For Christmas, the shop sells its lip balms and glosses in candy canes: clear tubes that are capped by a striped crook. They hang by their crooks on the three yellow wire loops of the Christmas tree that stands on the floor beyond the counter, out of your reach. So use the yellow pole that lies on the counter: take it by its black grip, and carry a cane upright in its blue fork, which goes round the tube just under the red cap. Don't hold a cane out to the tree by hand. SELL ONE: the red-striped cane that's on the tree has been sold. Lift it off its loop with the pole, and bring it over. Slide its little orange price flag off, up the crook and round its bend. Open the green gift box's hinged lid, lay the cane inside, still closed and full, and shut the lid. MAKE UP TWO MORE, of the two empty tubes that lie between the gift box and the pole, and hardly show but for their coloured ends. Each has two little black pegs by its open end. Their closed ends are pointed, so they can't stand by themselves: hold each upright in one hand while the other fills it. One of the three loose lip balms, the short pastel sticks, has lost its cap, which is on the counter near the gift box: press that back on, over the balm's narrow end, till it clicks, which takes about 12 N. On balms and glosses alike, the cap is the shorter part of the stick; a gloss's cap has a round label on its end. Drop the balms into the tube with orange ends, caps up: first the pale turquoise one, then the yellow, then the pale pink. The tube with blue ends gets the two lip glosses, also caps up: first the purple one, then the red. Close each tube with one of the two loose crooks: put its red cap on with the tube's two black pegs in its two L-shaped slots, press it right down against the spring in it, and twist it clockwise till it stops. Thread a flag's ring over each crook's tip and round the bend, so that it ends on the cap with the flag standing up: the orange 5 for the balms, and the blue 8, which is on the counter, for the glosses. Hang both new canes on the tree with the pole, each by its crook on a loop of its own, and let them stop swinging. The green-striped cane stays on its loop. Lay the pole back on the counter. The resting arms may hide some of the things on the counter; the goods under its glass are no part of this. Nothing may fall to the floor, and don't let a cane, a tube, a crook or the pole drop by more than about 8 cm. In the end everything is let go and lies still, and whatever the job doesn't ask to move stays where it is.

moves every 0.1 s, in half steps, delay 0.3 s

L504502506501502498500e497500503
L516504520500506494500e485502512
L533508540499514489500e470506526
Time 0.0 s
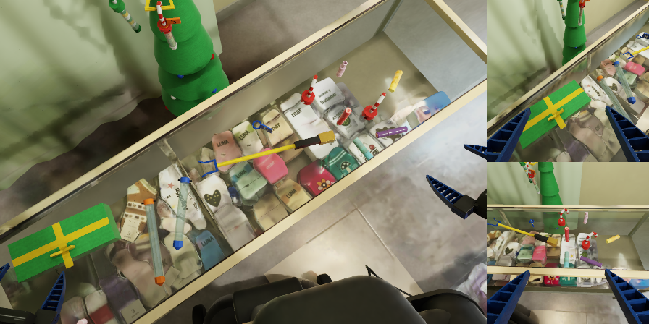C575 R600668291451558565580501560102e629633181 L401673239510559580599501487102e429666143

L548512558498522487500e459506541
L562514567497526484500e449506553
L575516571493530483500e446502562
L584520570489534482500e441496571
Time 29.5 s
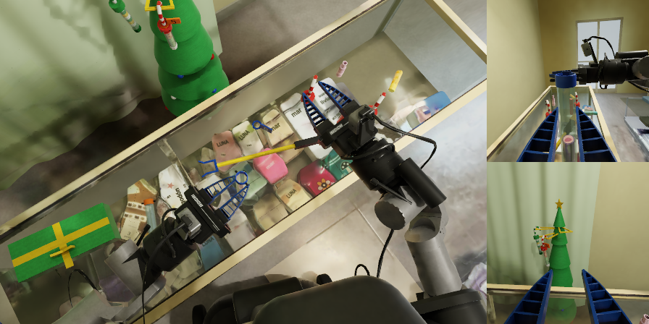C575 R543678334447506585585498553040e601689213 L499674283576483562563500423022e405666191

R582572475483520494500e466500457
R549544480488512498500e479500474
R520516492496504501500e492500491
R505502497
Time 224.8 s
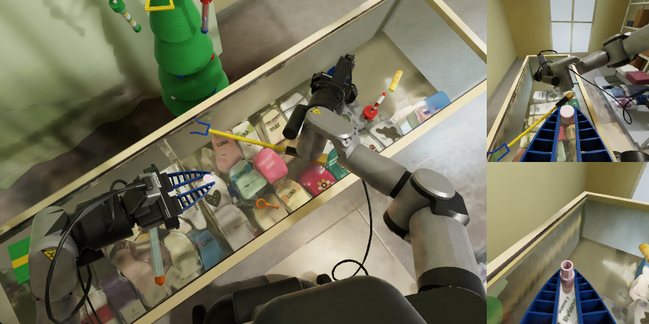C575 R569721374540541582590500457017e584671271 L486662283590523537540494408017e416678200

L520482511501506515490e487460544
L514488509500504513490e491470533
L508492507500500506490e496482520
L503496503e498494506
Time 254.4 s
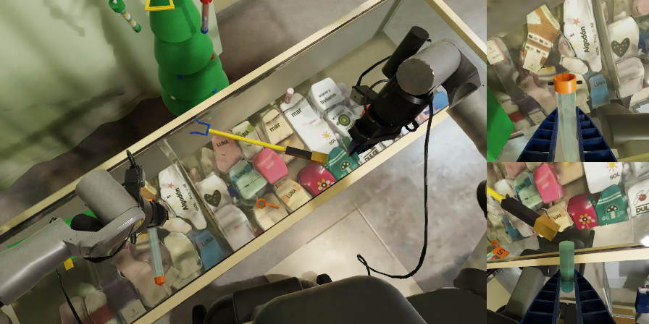C575 R564705304474592469593532518017e613639272 L439728267500600500598500521022e403631222

R461458489477526511490
R456458486477524513490
R454458485477524513490
R455458483476526515490e510490495
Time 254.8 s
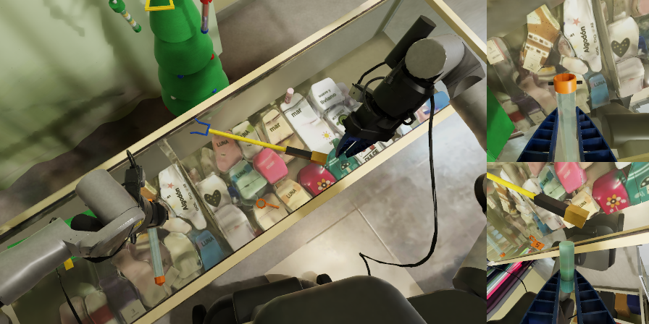C575 R554696301458582460590543493017e612637274 L439728267500600500598500521022e403631222

R456458486476526515490e516488490
R463462486475526511490
R457460484477526513490
R458458482477524513490
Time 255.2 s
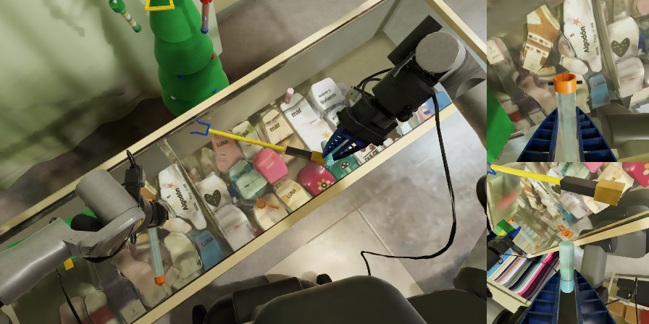C575 R544687298441568456581549468017e613637273 L439728267500600500598500521022e403631222

R458458482477524513490
R457458484476524515490
R458460482476526515490
R458460482477526513490
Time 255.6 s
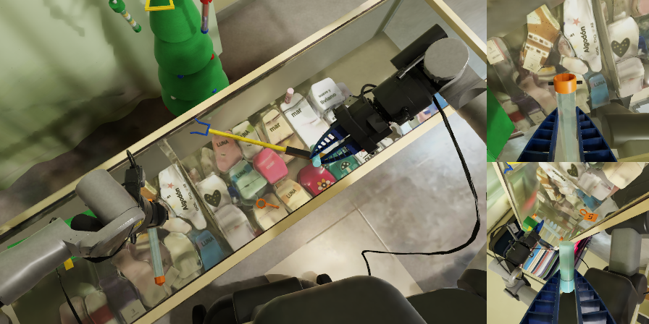C575 R534678294427554458568549444017e617637269 L439728267500600500598500521022e403631222

R461460479477524513490
R458458480476524515490
R458460480475524513490
R458460480475524513490
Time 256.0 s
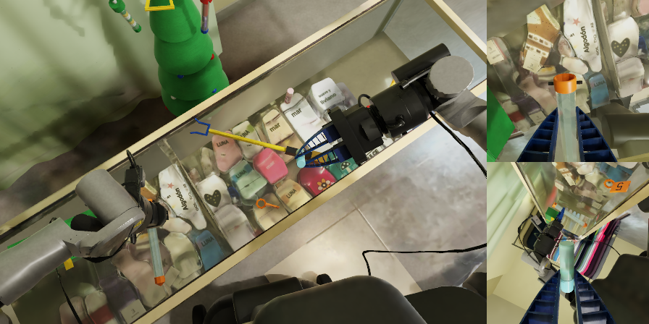C575 R524669291414537465549543425017e623637264 L439728267500600500598500521022e403631222

R459458478477524513490
R459460478476524515490
R457460477474524515490
R457460477475524513490
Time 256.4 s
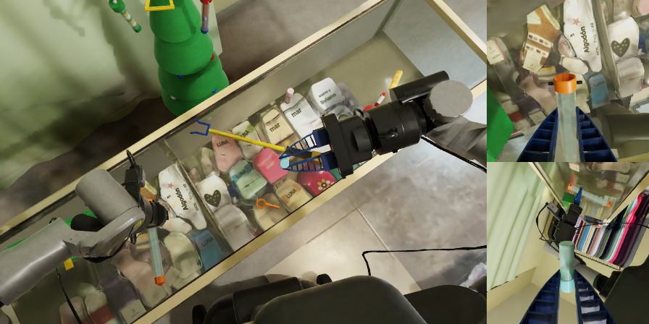C575 R515661288405523478529532410017e627636258 L439728267500600500598500521022e403631222

R457458477477524513490e512532470
R457458477476522515490e508544471
R457452477475524517490
R465460480479520514490
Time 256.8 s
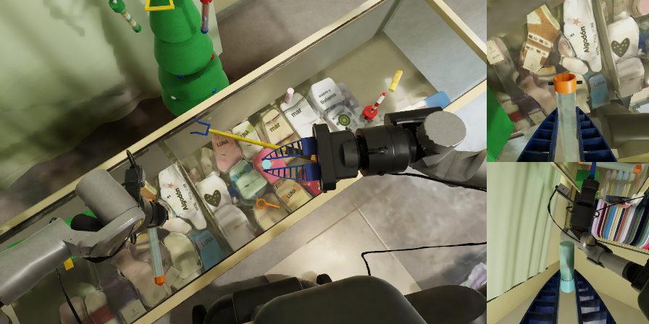C575 R506653285401511494508516402017e630637253 L439728267500600500598500521022e403631222

R470468477484514511490
R483482488492506506490
R495492490
R499496497e499508497
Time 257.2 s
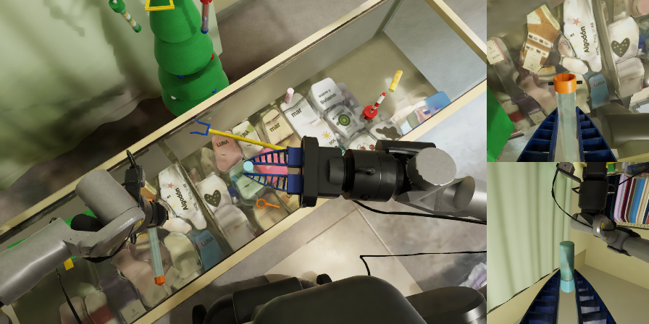C575 R498645283400501509491502400017e631643250 L439728267500600500598500521022e403631222

Re499508497
R501496498
hold
hold
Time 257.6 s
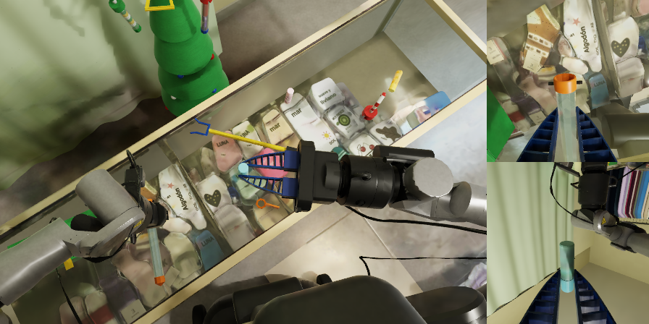C575 R497645282400500509491500400017e631645250 L439728267500600500598500521022e403631222

R498496499
R498496499
hold
hold
hold
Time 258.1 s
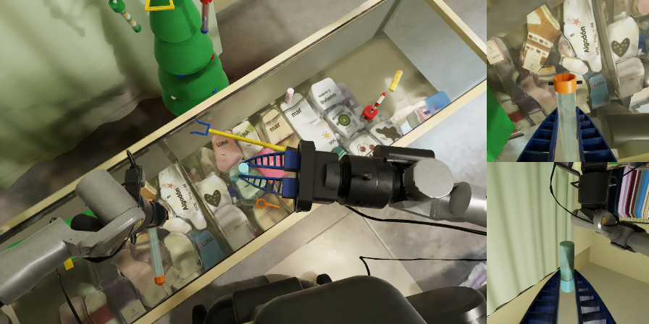C575 R497644282400500509491501400017e631645249 L439728267500600500598500521022e403631221

L502472501
L502446501503502499490
L510430508510506495490
L516432508515508494490
L528446511522514490490
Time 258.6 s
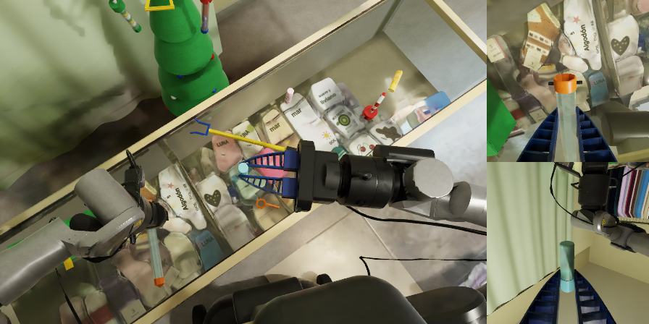C575 R497644282400500509491501400017e630645250 L440723267500600500598500521022e402629220

L538460513525518487490
L539470511528520486490
L539472511528520486490
L538474506528518486490
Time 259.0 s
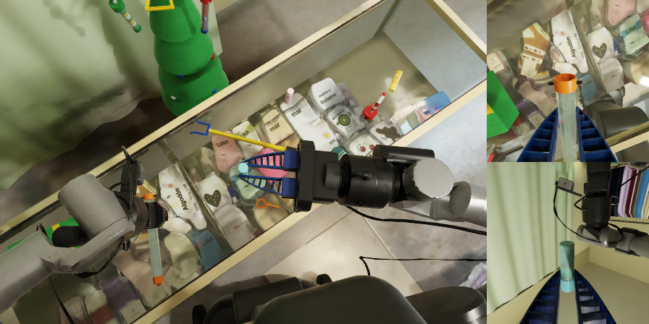C575 R497644282400500509491501400017e630645250 L445712269508599514599490511022e400623213

L539472509528520486490
L538474506527520488490
L537472508528518486490
L539474504526520485490
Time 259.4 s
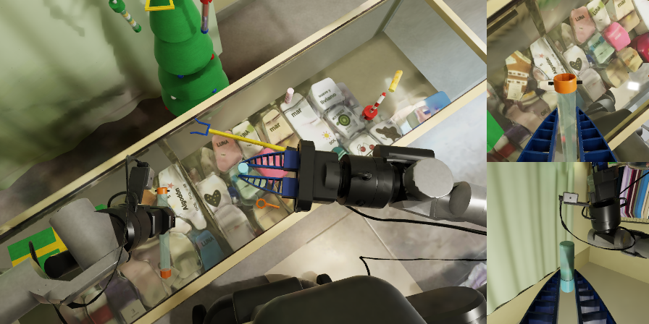C575 R497644282400500509491501400017e630645250 L454706272522592532597479492022e398620204

L536474506528518486490
L538474506528518486490
L539476504525520487490
L538476506525520487490
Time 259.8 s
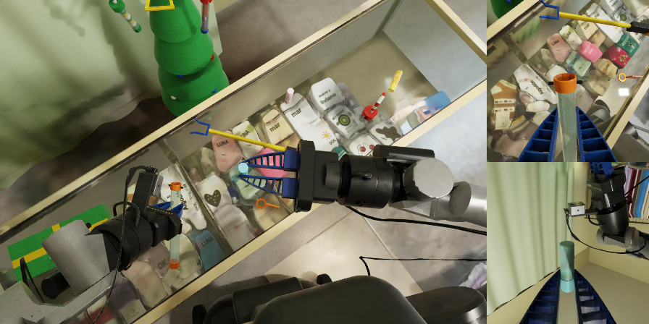C575 R497644282400500509491501400017e630645250 L462700275537580547592473473022e397618197

L538476506526518485490
L538476506526518485490
L538476506528518486490
L537476508528518486490
